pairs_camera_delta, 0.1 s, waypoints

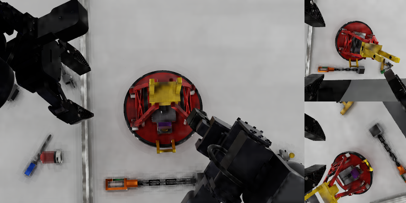R 114 45 886, -1 -18 98, -87 -49 -10, 49. L -118 -13 891, 50 39 77, 12 85 -51, 91. Camera 1071, 0 -25 -97

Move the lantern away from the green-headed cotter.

R: position x=+60 y=+15 z=+17 rotation rx=-7.1 ry=-2.4 rz=+11.4 grip=-5 | L: position x=+0 y=+0 z=+0 rotation rx=-0.4 ry=+0.0 rz=-0.1 grip=+1
